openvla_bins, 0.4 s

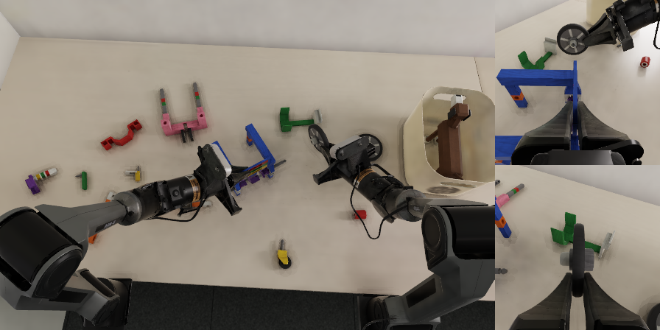R 195 -39 875, -42 -52 74, 87 -45 18, 10. L -9 17 804, 75 -21 63, 50 81 -31, 4. Camera 878, 0 -37 -93

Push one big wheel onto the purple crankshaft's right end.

107 146 144 127 128 128 0 128 128 128 128 128 128 0
